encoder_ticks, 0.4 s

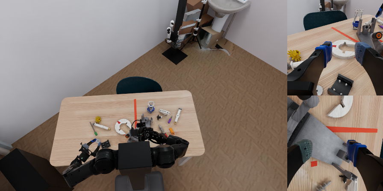R joints 31 41 -64 111 2 25 -44, 251 -19 140, 47 34 -81, 86 2 50, 54. L joints 20 -60 29 61 -24 -27 -80, 177 263 175, 77 -63 -1, -63 -77 0, 37. Camera -162 -38 1334, 50 -3 -86, -8 -100 -1
2395,2510,1321,3310,2076,2329,1552,54,2280,1364,2381,2741,1778,1744,1136,37

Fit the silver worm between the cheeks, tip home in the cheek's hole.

2329,2574,1405,3278,2181,2225,1572,55,2280,1364,2381,2741,1778,1744,1136,38
